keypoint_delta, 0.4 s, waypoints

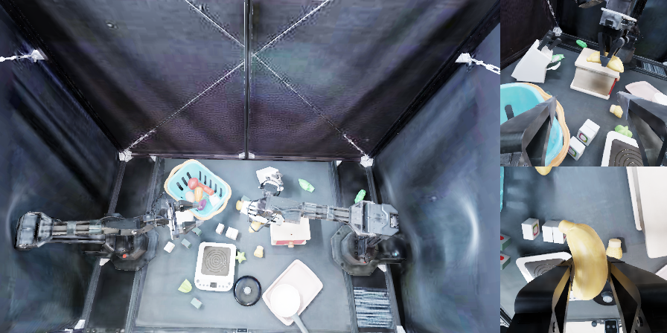R 45 1063 286, -15 99 4, 95 16 -28, 27. L -169 1015 297, 96 14 26, 29 -25 -93, 62. Camera 1243, 2 90 44, 100 -2 0

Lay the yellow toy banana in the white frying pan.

R550526356519502467468495499 L500500500
